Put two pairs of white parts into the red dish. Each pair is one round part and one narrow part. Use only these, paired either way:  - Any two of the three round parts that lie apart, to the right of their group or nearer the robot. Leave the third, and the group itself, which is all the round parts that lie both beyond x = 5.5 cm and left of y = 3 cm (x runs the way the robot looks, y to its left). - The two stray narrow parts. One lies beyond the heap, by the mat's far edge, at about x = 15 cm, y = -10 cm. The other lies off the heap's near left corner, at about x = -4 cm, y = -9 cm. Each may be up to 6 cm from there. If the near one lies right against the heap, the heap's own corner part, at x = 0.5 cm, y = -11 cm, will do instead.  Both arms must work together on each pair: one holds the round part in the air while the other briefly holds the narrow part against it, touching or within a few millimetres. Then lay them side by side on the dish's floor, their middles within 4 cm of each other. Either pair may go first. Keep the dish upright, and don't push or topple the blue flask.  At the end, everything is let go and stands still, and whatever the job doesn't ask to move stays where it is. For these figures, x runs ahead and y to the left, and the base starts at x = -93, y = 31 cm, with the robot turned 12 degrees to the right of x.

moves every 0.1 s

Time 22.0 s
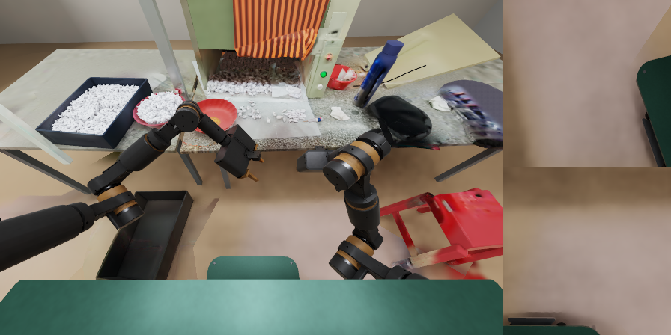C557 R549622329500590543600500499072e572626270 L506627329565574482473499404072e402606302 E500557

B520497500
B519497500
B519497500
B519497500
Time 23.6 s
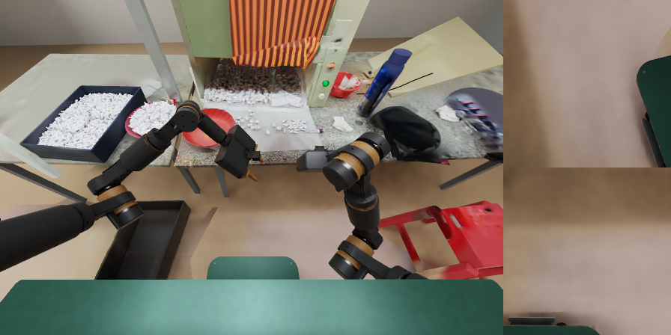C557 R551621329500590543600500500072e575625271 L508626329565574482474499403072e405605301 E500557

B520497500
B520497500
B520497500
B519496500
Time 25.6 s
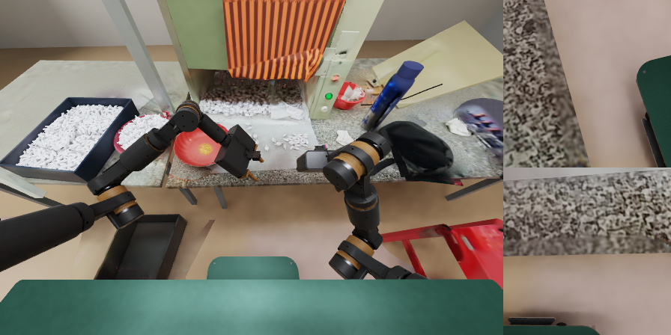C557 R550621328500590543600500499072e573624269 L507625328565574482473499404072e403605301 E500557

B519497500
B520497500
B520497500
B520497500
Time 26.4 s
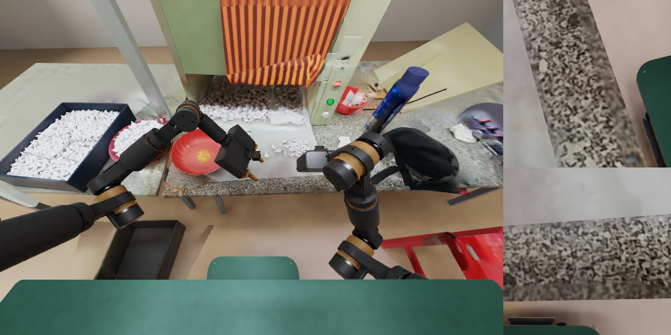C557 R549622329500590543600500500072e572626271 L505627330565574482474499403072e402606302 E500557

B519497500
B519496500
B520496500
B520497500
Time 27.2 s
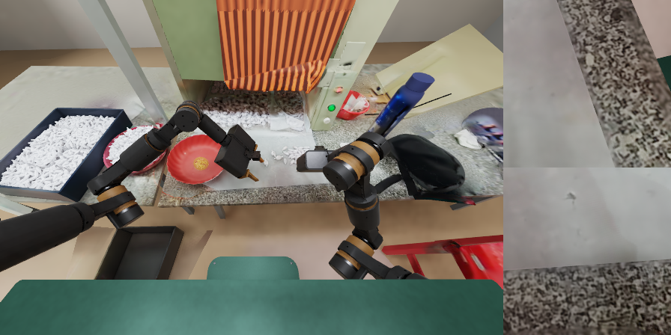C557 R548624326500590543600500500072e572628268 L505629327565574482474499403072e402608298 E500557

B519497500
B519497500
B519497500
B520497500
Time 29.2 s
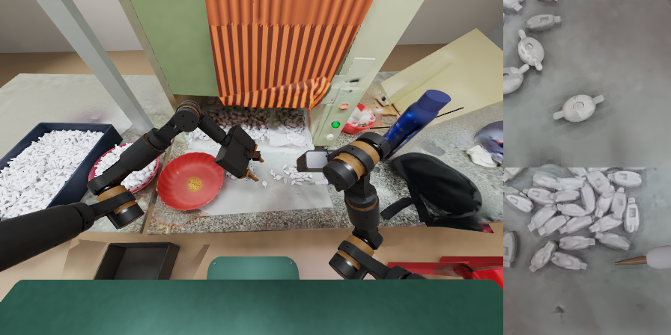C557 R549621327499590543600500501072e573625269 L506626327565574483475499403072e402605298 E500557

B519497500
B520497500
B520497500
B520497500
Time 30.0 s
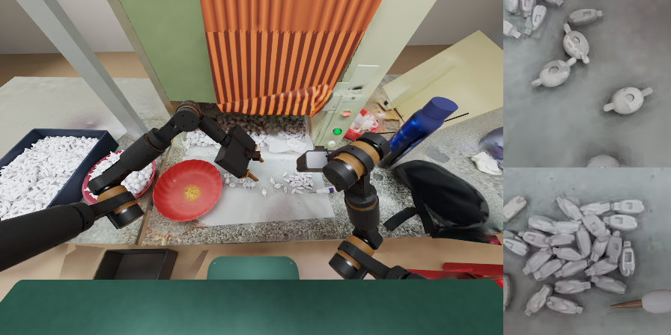C558 R549624327500590543600500500072e572628269 L505629328565574482474499404072e402608300 E500557

hold
hold
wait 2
R505500500 L502503498501506503460
R510500500 L503506495502512505460
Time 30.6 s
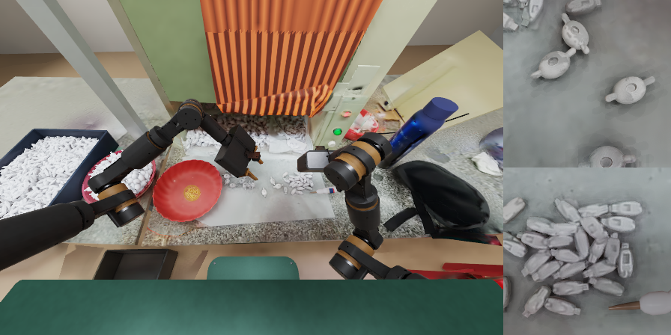C558 R550624327500590543600500499072e573628269 L505630328561576479468500405057e404605301 E500557

R512500500 L505506493504519508467
R512500500 L506507492505525510478
R507500500 L506505494507526510489e545474507
L505506495508526510495e548479500
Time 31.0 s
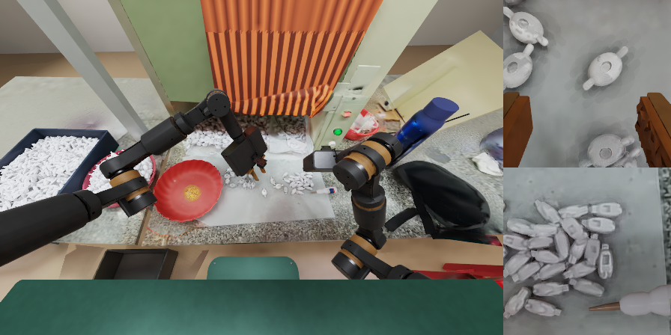C558 R553624327500590544600500499072e575628269 L506634325539586467436500423031e418595305 E500557

L507506493508527509500
L506505494509527509500
L504507495511526507500e536488492
L504508495512527506500e533498487
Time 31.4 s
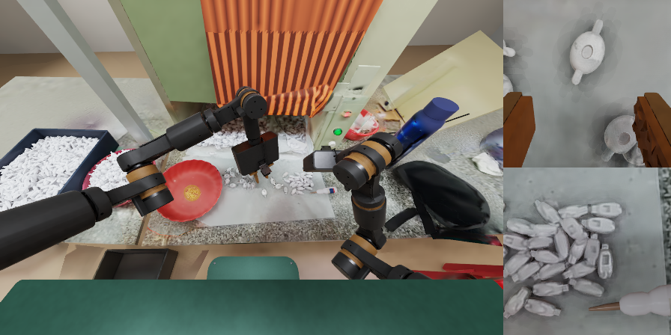C558 R553624327500590544600500499072e575628269 L507637323515594471410500456030e433588304 E500557

L505510493510525505500
L504510495510522504500
L502509497508517502500e513511489
L501508498506513501500e511516487
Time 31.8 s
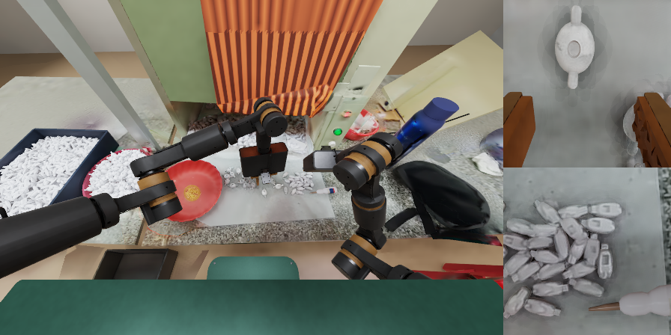C558 R553624327500590544600500499072e575628269 L508641322503598481402499482030e440589300 E500557

L503510495502507500500
L501511496
L500506498e504510492
Le505507493
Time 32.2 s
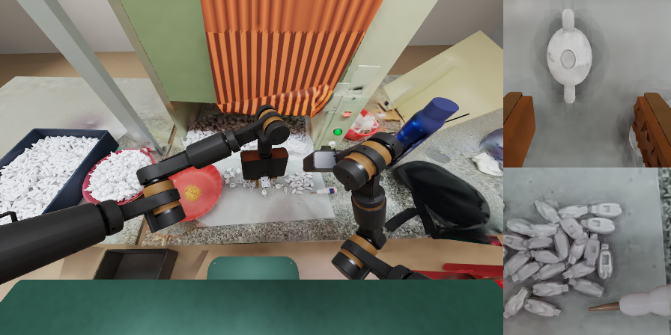C558 R553624327500590544600500499072e575628269 L508644321501599483401499488030e442593297 E500557

L502501498
hold
hold
hold
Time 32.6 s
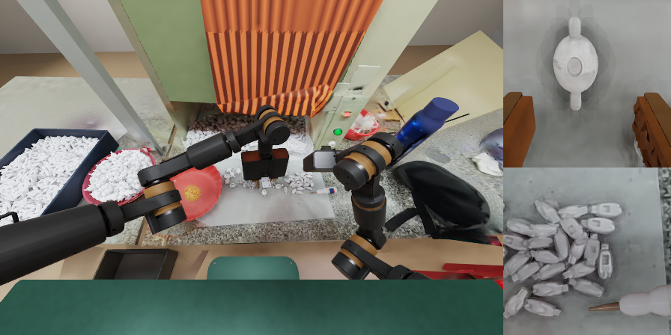C558 R553624327500590544600500499072e575628269 L509644320502598482401500488030e442594296 E500557

hold
L502510497
L505519494
L503519494
L501516496e508516485
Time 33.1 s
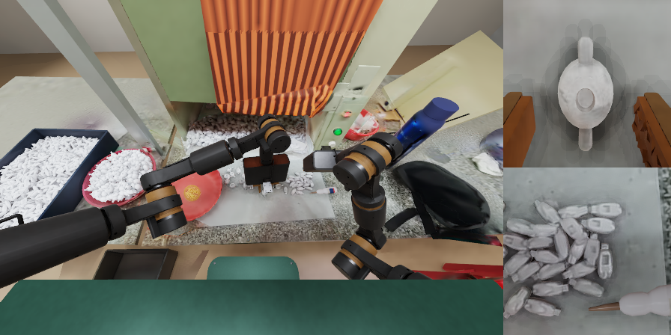C558 R553624327500590544600500499072e575628269 L510651319502598483401500488030e443596295 E500557

L500512497e509516484
L502509494
L501505498
hold
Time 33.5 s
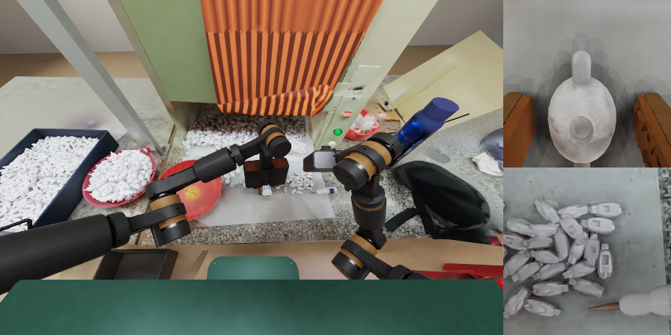C558 R553624327500590544600500499072e575628269 L510654318502598482401500488030e444600291 E500557

hold
hold
hold
L500500500500500500482
L500500500500500500482
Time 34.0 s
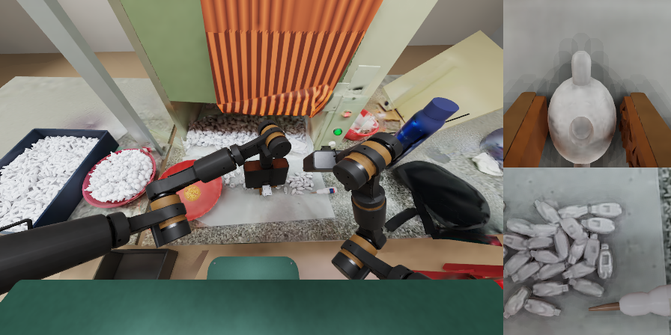C558 R553624327500590544600500499072e575628269 L510654318502598482401500488020e444600291 E500557

L500500500500500500490
L500500500500500500494
L500500500500500500494
L500500500500500500494
L500490501500500500504
L500481501
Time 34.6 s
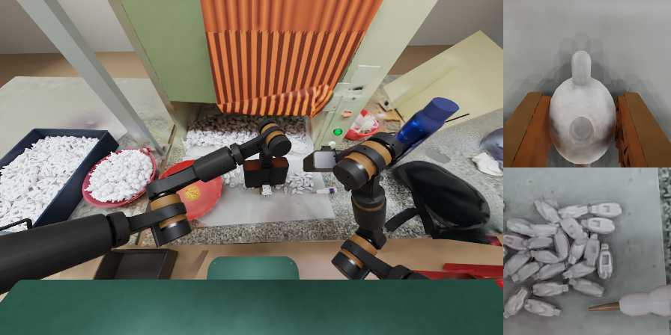C558 R553624327500590544600500499072e575628270 L510652318501598482401499488018e445600291 E500557

L497469502499498499500
L494461502499497499500e506492501
R491505504498495500466 L481465502496491499500e497502500
R483510507496490500466 L470473500492484498500
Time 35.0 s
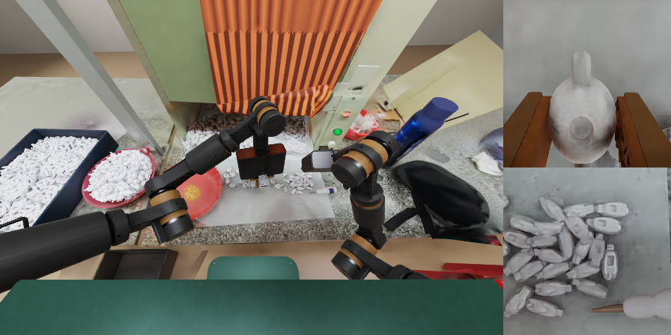C558 R551625328498591541600500505057e575628270 L504637318505597477402500478018e444599292 E500557

R478514509492483499475 L458487501489478496500
R474516510490477498486 L453497500487474494500
R474516511490475498495e512488522 L453503500487473493500
R475516511490475497500e517485527 L456504500488473492500
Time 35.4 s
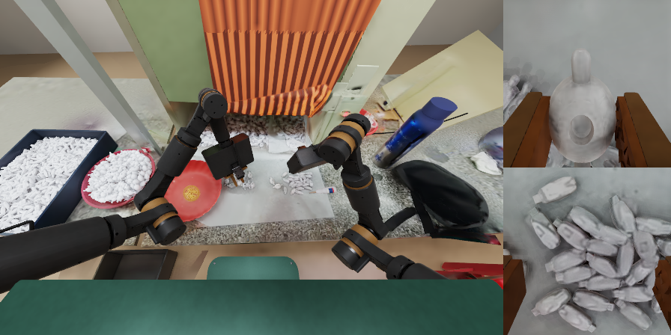C558 R541632332489596527594501534039e576625275 L487634319521592467415500447018e434610290 E500557

R482516511493480495500 L458504499489473491500
R485517509494484496500 L458504500489473490500
R489518506496489497500e514492513 L457504500490472489500
R493517505498494498500e519494511 L456504500492472488500
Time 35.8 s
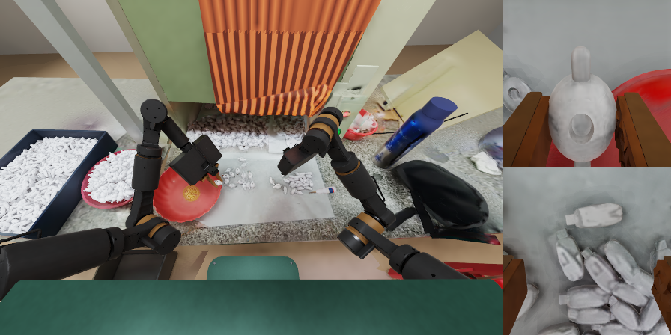C558 R533640336488598515582501558039e581620283 L467635319552580469448500415018e424623279 E500557

R499514504 L454504500494474488500
R499511502 L452504501495475488500
R499506500e514497506 L458503501496481491500e479516482
Re517494509 L465503500497487494500e480511488
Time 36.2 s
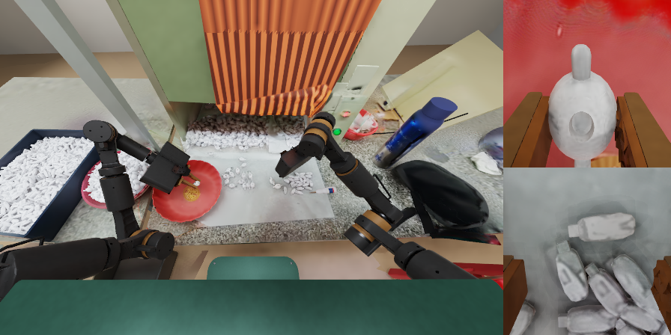C558 R532644336489598514581501559038e586619284 L449636319571568483477500403018e417631271 E500557

R503499502 L473503500499492497500
L479502500500496499500
L489501500
Re506498503 L497500500
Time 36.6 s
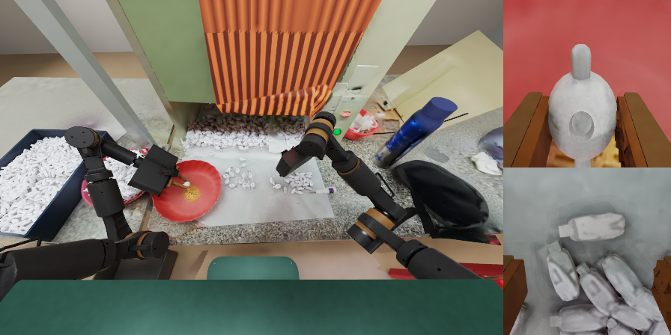C558 R533644336489598514581500559038e588619285 L441637319573567487483499401018e413632269 E500557

Re506498503
hold
hold
hold
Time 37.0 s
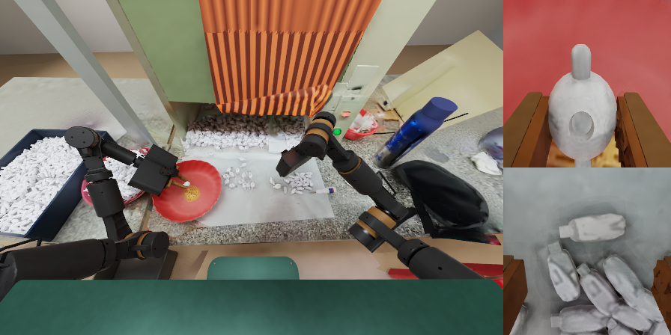C558 R533643336489598514581500559038e589618286 L442637319573567487483499401018e413632269 E500557

hold
R499509503
R498518505
R498519504
R499516502e511499501
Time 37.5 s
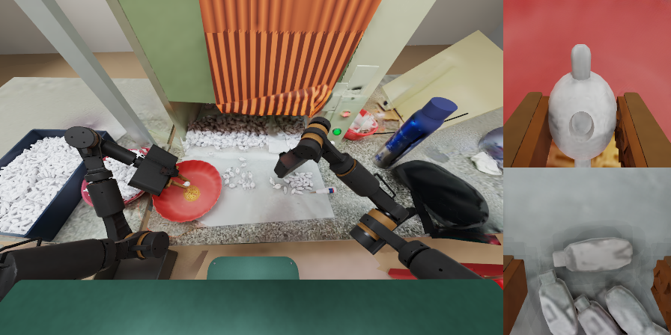C558 R532648338489598515581500559038e589619285 L442637319573567487483499401018e413632269 E500557

R499513502e513498504
R501510503
R500507501
R500506500
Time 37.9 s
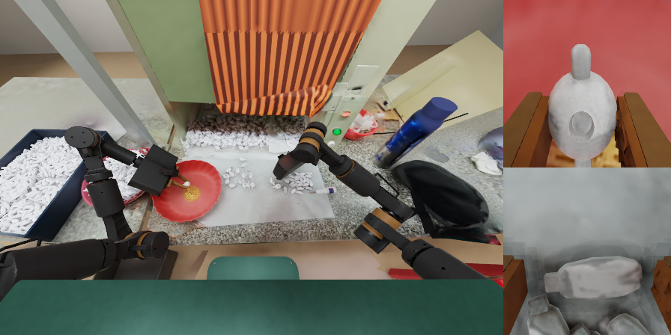C558 R531653339489598515581500559038e592619286 L442637319573567487483499401018e413632269 E500557

R500504500
Re506497503
Re505497503
hold
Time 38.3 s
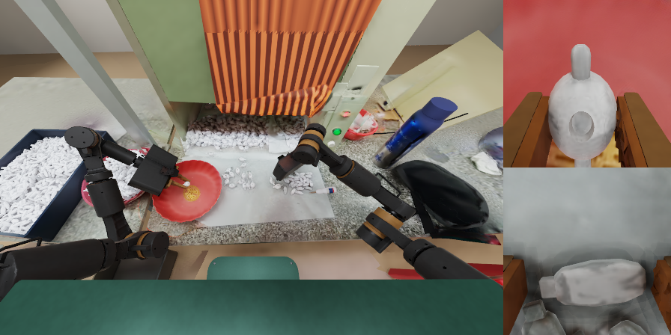C558 R531654339489598514581500559038e594618286 L442637319573567487483499401018e413632269 E500557

hold
hold
R500500500500500500485
R500500500500500501485
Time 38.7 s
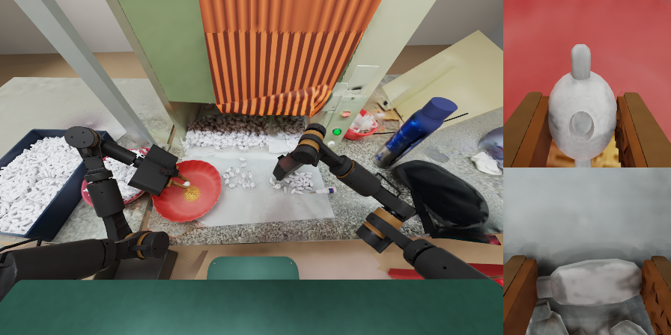C558 R531654339489598514581500559031e594618286 L442637319573567487483499401018e413632269 E500557

R500500500500500500493
R500500500500500500494
R500500500500500500494
R500500500500500500494
R500490500500500500504
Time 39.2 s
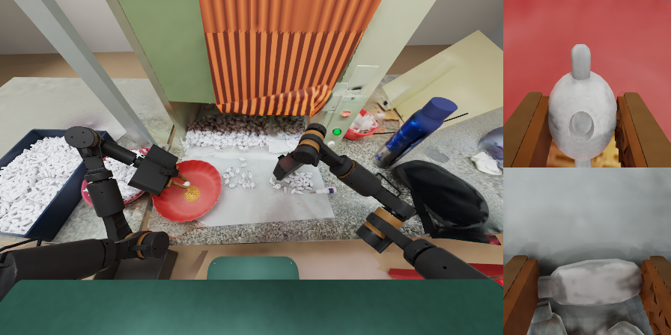C558 R532654339490598514581500559030e593618287 L442637319573567487483499401018e413632269 E500557

R501480500
R495465498
R490454496
R469461490505496504500
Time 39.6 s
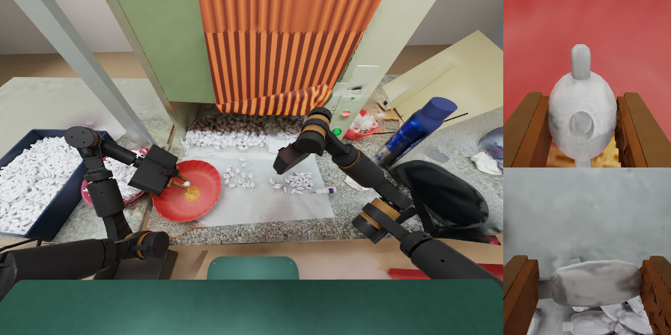C558 R528639337489598516581500559030e589613290 L442637319573567487483499401018e413632269 E500557

R451471484509493507500
R442486479510491509500
R438496479512490511500
R439500477512489512500
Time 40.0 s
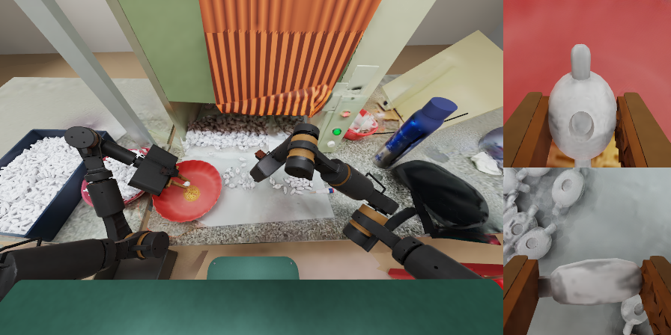C558 R504633329471591529572500569030e581616287 L442637319573567487483499401018e413632269 E500557

R439500476512488513500e486517478
R439500477512488513500e488516479
R439500476511489513500
R440500477509490513500
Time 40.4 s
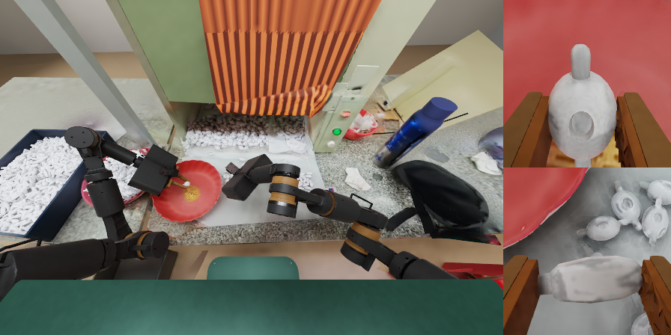C558 R477632320448577537559501581030e576621279 L442637319573567487483499401018e413632269 E500557

R440501477508490512500
R445501484506492509500e487496498
R451501490504494507500e484490504
R463499500503497503500
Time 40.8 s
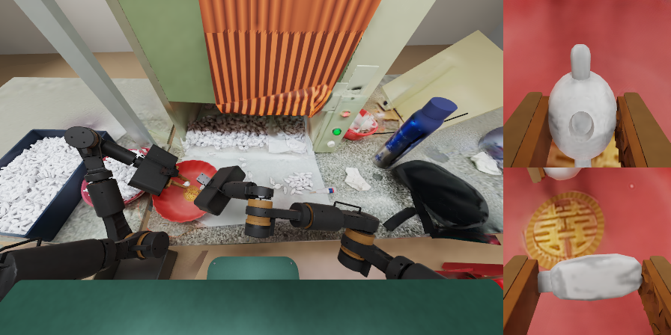C558 R455633315435567537550500587030e570621277 L442637319573567487483499401018e413632269 E500557

R473500505
R481499506
R487499506
R493500504
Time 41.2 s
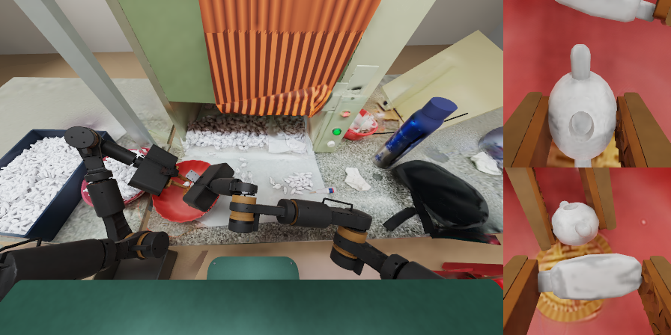C558 R448633317435566538550500587030e564617277 L442637319573567487483499401018e413632269 E500557

R498500501
hold
hold
R497501501
R495501502
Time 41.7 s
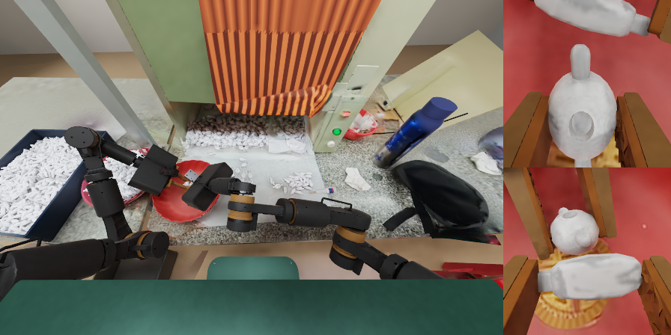C558 R447633318435566538550500586030e563617277 L442637319573567487483499401018e413632269 E500557

R495501502
R496501501
R498501500
hold
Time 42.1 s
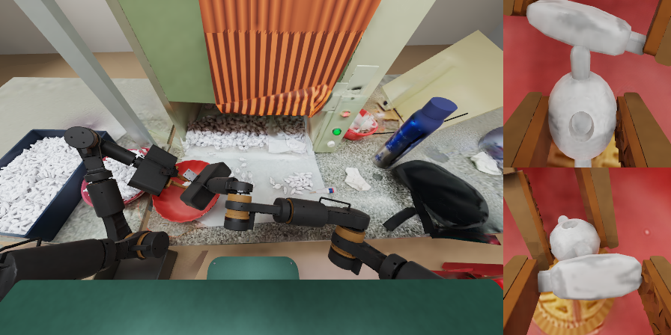C558 R445633318435566538550500586030e562616277 L441637319573567487483499401018e412632269 E500557

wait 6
R501503501499500499500 L490500501
R502507502 L479500502
R498512507496500493500 L472500503
R494515510492500486500 L471500503
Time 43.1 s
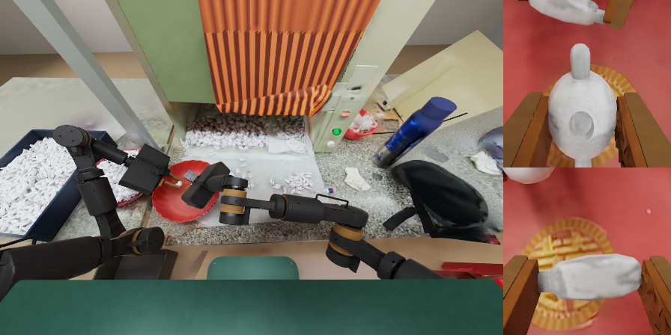C558 R445638320441574534550500587030e558612279 L433637320573567487482500402018e408632271 E500557

R491514510490500482500 L476500503
R492516510489501480500 L481500503
R493514507491501484500 L490500502
R495514504494500488500 L496500500
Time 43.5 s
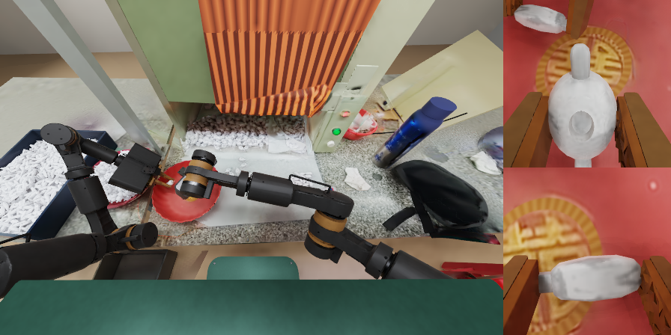C558 R443644323460589523550500586030e542596280 L427637320573567487483500401018e403631272 E500557

R498514502497500494500 L499500500e494501498
R499512501 Le494501498
R500511500
R500509500
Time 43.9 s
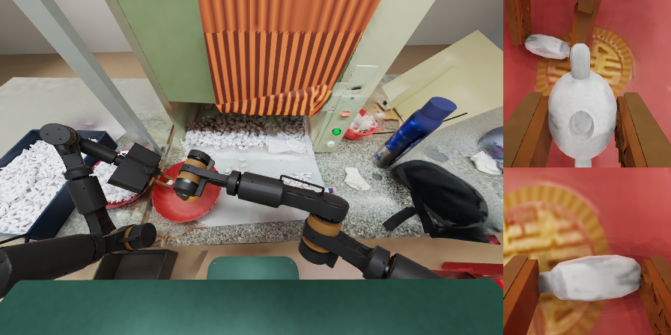C558 R442650324465591520551501586030e537592277 L427637321573567487483500402018e402632272 E500557

R500505500
hold
hold
hold
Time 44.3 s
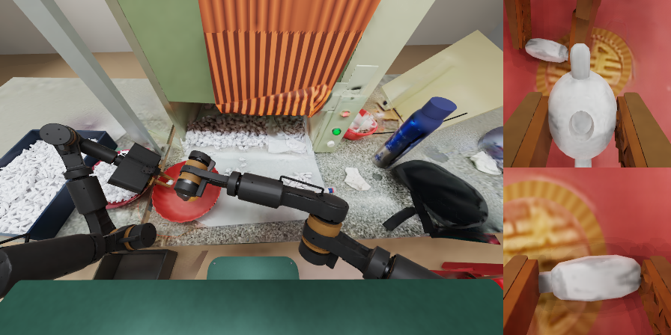C558 R442651324465591520551501586030e537593277 L427637321573567487483500402018e402632272 E500557

R500500500500500499514
R500500499500500499507
hold
hold
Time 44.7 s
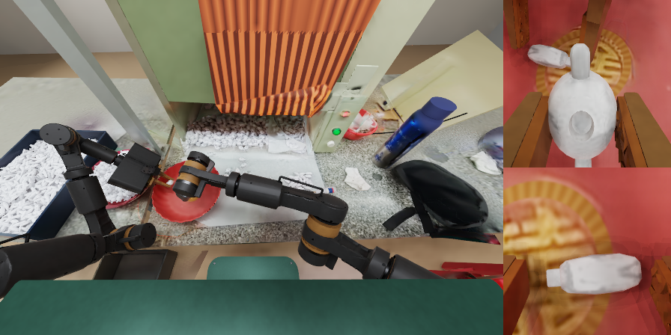C558 R442651323465592520550500586037e537592277 L427637321573567487483500402018e402632272 E500557

hold
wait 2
R501488500 L503500501500494502500
R502475500 L505500502500488505500
R509461499500501500500 L507500502500480508500
